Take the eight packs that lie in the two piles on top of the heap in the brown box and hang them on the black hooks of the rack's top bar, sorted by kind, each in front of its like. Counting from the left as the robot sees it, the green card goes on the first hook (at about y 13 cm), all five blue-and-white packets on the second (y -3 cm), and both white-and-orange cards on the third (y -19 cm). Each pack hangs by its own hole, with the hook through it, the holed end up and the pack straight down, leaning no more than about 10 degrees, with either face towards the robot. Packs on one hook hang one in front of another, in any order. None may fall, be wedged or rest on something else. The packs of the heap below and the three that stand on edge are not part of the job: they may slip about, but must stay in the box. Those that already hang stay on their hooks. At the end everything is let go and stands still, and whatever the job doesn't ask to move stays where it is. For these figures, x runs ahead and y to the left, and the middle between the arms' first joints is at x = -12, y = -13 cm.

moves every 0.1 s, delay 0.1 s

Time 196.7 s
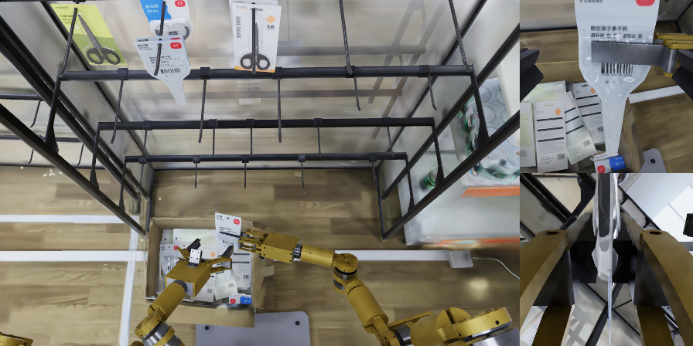C570 R470838328406520527466429438007e584791248 L470825327532572562595480475090e396789225

R493486484e509501486 L499480517
R499497493 L500493507e497501509
Le496501505
hold
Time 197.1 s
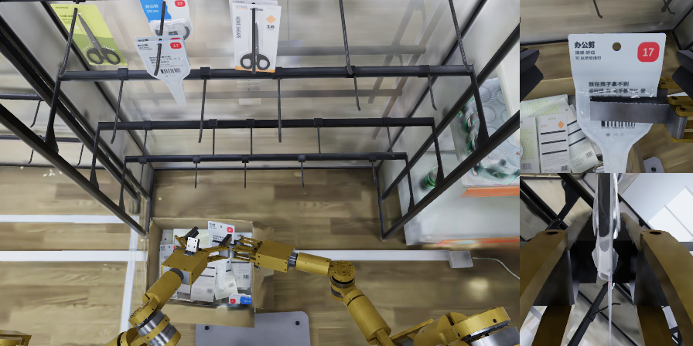C570 R468836325406520526467429438007e586791244 L469822330532571563594480474090e396790232

hold
hold
R494494497
R487487494501500501493
R487485490
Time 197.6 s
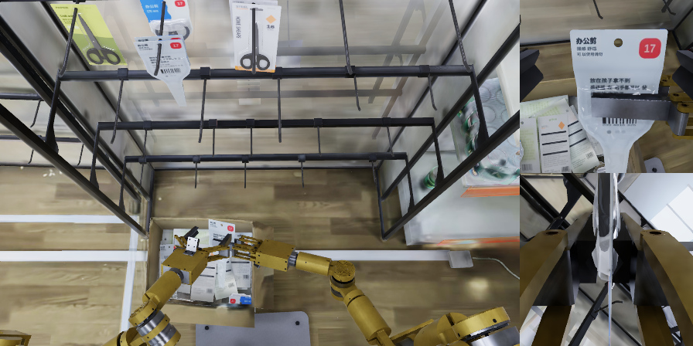C570 R466833325406520527467429438007e586791242 L469822330532571563594480474090e396790232

R490485489
R493486488
R494486487
R496492491
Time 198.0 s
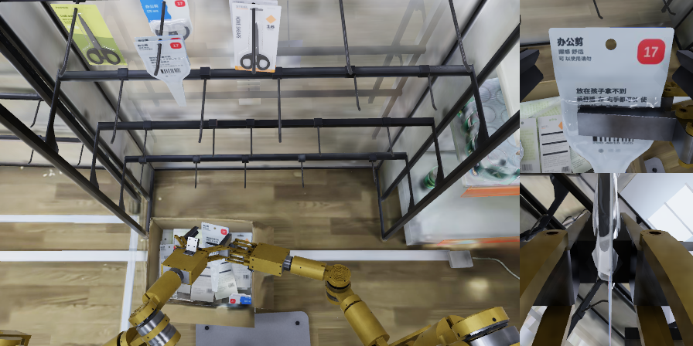C570 R463828321406519527467429438007e585790239 L469822330532571563594480474090e396790232

R499498497
hold
hold
L500500500500500500480
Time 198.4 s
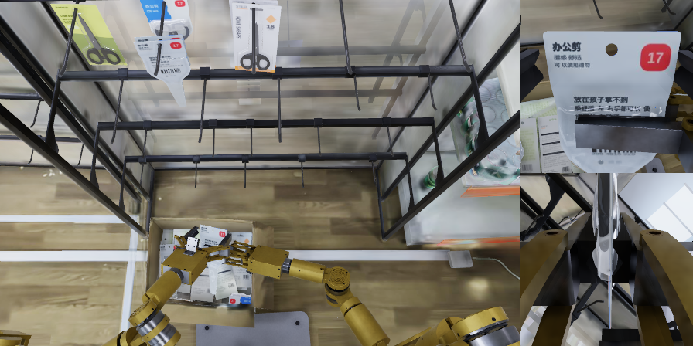C570 R463827320406519527467429437007e585790237 L469822330532571563594480474090e396790232

L500500500500500500480
L499500500500500500486
L500500500500500500488
L500500500500500500488
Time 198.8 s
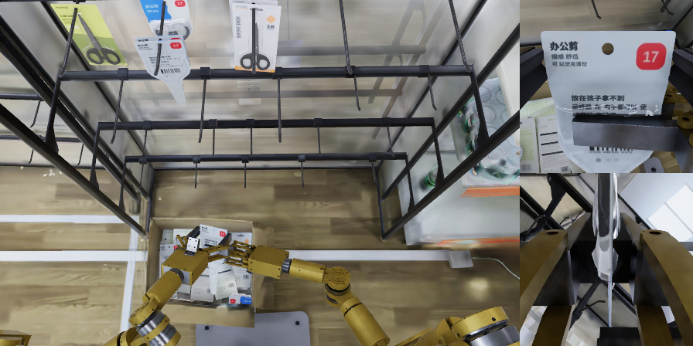C570 R463828320406519527467429437010e585790237 L470822330533571562594480473083e396790232

L500500500500500500488
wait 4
R500500499500500501539
R500500499500500501539
R500500500500501500531
R500500500500501500512
hold
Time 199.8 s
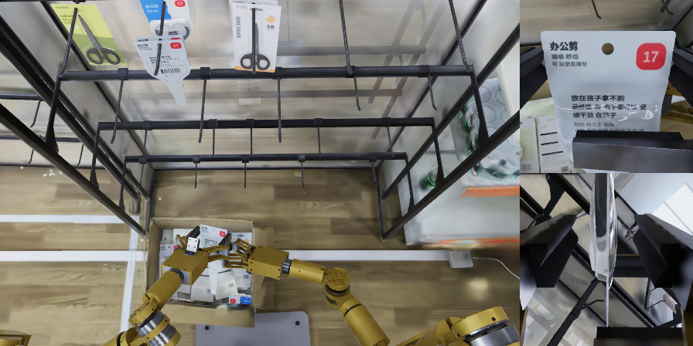C570 R463827320406519528467429437043e585790237 L470822330533571562594480473083e396790233

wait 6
L495498504
L491497507
L489496510e486503519
L489496510e483503522
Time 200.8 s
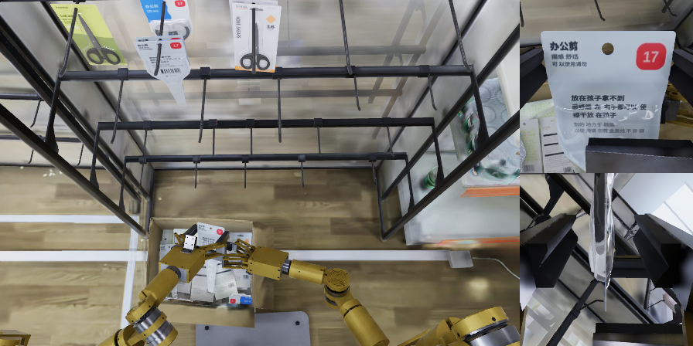C570 R463827319406519528467429437043e585790237 L467821332532571562594480474083e394790235

L488495512
L488495511
L489495510
L489496510e488500515
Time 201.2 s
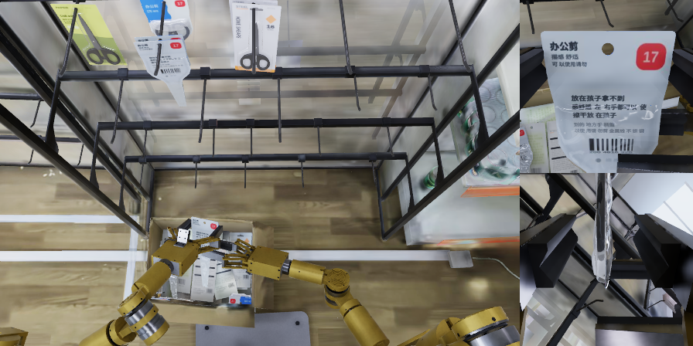C570 R463827319406519528467429437043e585790237 L462820336532571562594480474083e388791242

L481485517504500500490e481501514
L472472525509500500490
L477464518515499500490
L485461510518499501490
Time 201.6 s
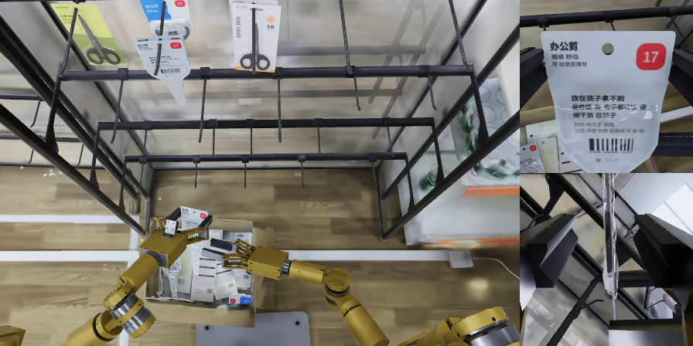C570 R463827319406519528467429437043e585790237 L454808345532561572595483472083e382791243

L490464502518500501490
L489462504518499501490
L489464503517499502490e484498473
L491462503518499501490e485497474
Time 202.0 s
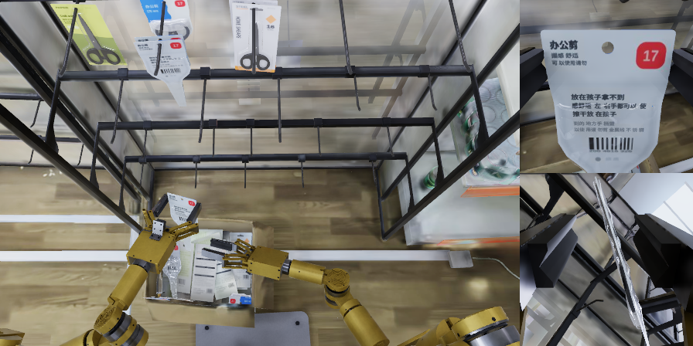C570 R463827319406519528467429437043e585790237 L451790348532539586595492469083e374791236

L495462502518498501490
L499460503517497502490
L508454503517495500490
L516450503516493499490
